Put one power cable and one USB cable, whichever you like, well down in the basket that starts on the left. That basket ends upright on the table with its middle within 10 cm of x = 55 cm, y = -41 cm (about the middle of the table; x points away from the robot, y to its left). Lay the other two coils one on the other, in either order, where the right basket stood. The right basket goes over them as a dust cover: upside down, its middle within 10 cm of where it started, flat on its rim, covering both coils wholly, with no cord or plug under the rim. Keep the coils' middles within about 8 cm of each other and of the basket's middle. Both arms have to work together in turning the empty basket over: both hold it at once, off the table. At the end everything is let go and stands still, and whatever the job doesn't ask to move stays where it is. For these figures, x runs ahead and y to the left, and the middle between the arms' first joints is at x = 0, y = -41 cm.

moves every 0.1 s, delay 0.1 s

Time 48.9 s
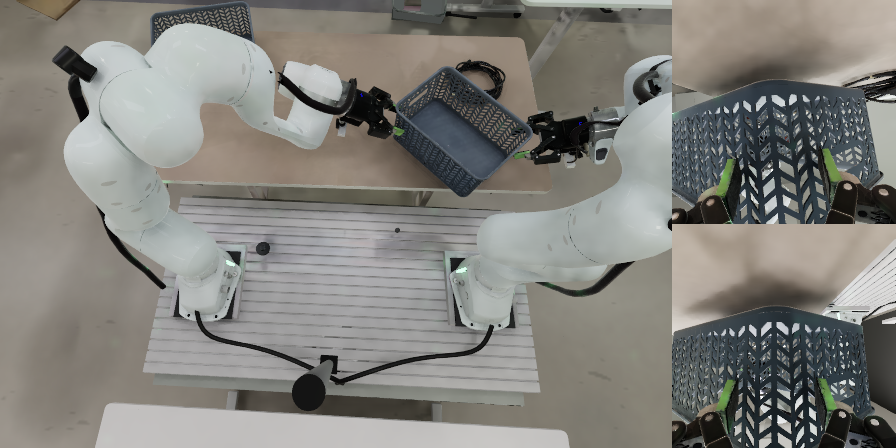C569 R618707385411545506494500400066e621602309 L547708404589545497504500600069e427608338

R497498501 L505497499
R497498501 L505498499
R497498501 L505498498
R497498501 L505498498
R497498501 L505498498
R497498501 L505498498
R497498501 L505498498
R497498501 L505498498
R497491501503499502490 L505489499502501498490
R497483501506499503490 L505479499505501498490
R496479501510500504490 L505472499510500496490
R496481500513500504490 L505474497513500495490
R496485501516499505490 L506478498516501494490
R496486504518498506490 L507477500517502494490
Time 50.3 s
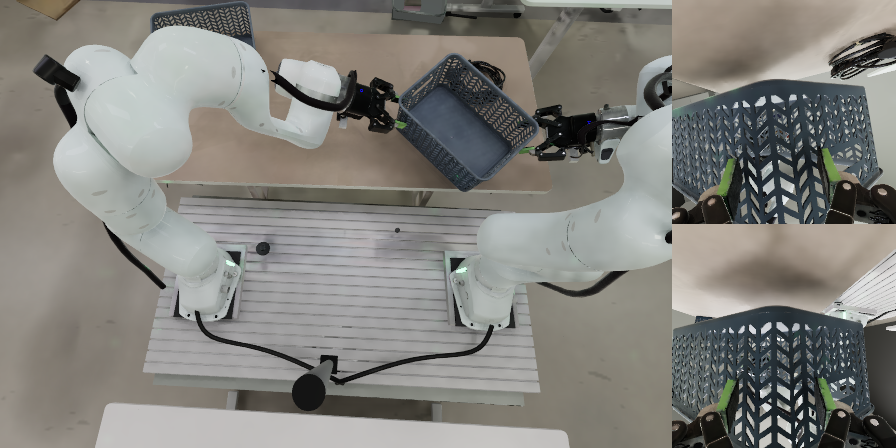C569 R618700386409540512494517402065e621602305 L547699405591540503504483598068e425606334

R497486506519498506490 L508476501518502494490
R497487506519498506490 L508476500518502493490
R497487508519497505490 L509477500518502493490
R497486510519497505490 L509478502518503493490
R498486512519496505490 L510478504518503494490
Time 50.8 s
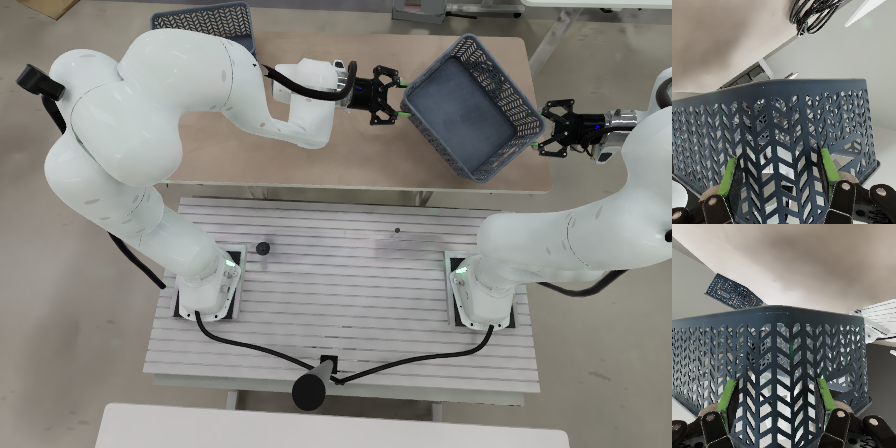C569 R620695389407528522495550414065e622602305 L549688407595528511504450587067e423605330

R499486512518496506490 L511478504518504494490
R499486514518495505490 L512479504518504495490
R499485515519495505490 L512479505519504495490
R499484516519494504490 L513480507519505495490
R500484516519494504490 L514481507518505495490
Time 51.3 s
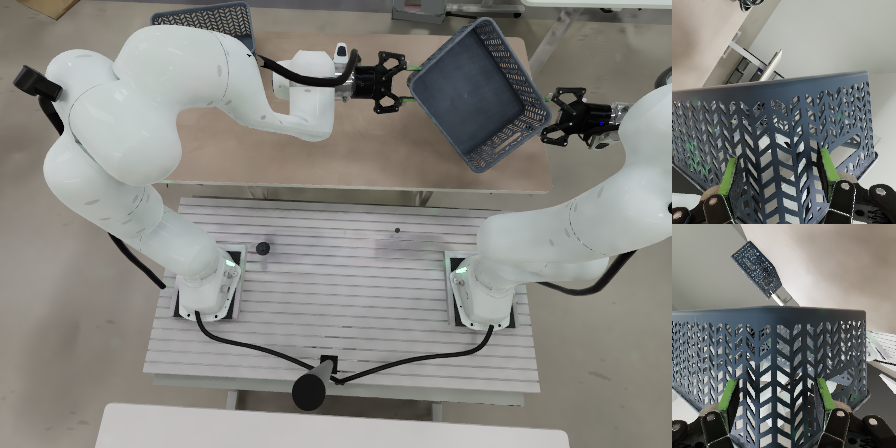C569 R623689397404515524496577436064e625603315 L551677411598515513504423564066e422605330

R500484518519494503490 L514481509518506496490
R500484519519494503490 L514480508518506496490
R501484519518494503490 L515481509518506497490
R501484520518493502490 L515483511518506497490
R501484521519493502490 L516484512519506498490
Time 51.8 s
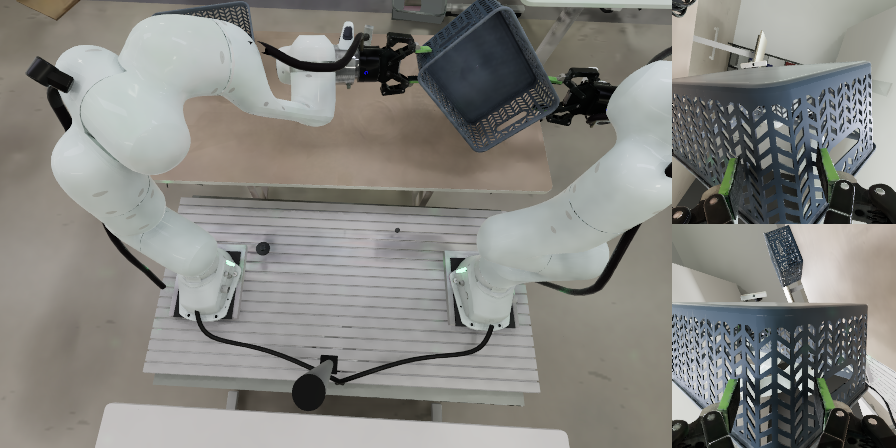C569 R627682407402505520498594466064e627607329 L555667417600505507502406534066e424606335

R501484521519493501490 L516484512519506497490
R502486522518493501490 L517487511518506498490
R502488522518493501490 L517490511518506498490
R502490523519492500490 L517492513518506499490
R502491523519492500490 L517494514518506499490
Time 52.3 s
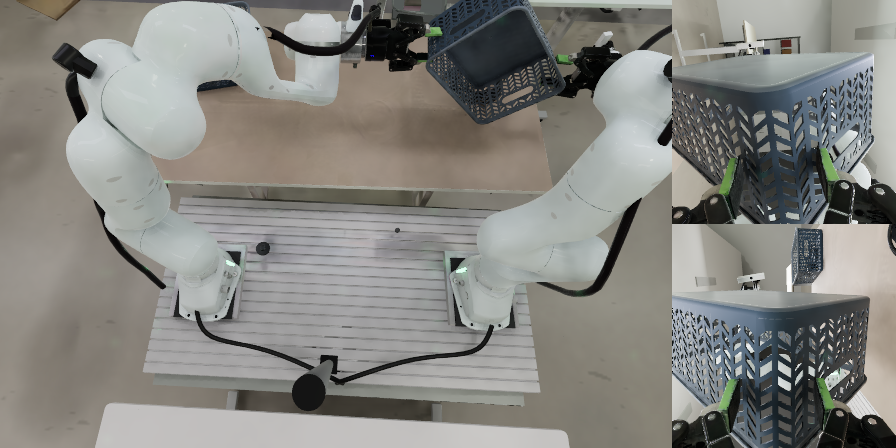C569 R631676420401500512500600501063e631613342 L560660425600500498500400499066e427610343

R502490523519493499490 L517494514519506500490
R503491524518493499490 L517495514519506500490
R503494523518493498490 L517499514518506500490
R504497524518493498490 L517502515518506501490
R504500524518494498490 L517506514519505501490
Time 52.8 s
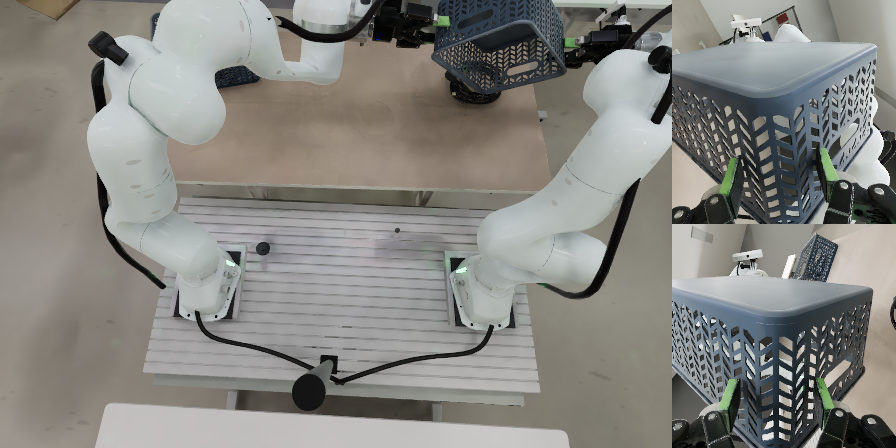C569 R636673433400502503503593536063e636622353 L565658433599502488498406465065e431616352

R504500524518494498490 L516507514519505501490
R504502523518494497490 L516510514519505501490
R504504522518494496490 L515511515519505502490
R503506520518494496490 L515513515518504502490
R503506520518494496490 L515515514518504502490
